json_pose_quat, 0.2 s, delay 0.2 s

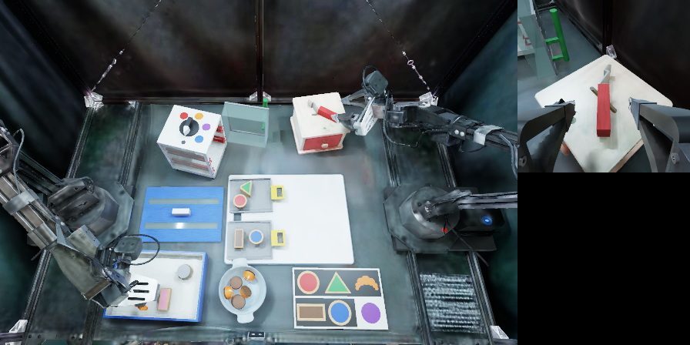R 280 -233 168, 45 74 -50, 85 -52 0, 49. L -222 291 83, 0 0 -100, 3 100 0, 25. Camera -255 -14 878, 42 1 -91, 1 -100 -1
{"right": {"position": [0.280, -0.233, 0.168], "rotation": [0.244, -0.757, -0.423, -0.434], "gripper": 0.049}, "left": {"position": [-0.222, 0.291, 0.083], "rotation": [0.001, 0.013, 1.000, -0.001], "gripper": 0.025}}

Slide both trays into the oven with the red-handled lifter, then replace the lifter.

{"right": {"position": [0.292, -0.211, 0.144], "rotation": [0.245, -0.753, -0.426, -0.437]}, "left": {"position": [-0.216, 0.247, 0.089], "rotation": [0.000, -0.011, 1.000, -0.002], "gripper": 0.014}}
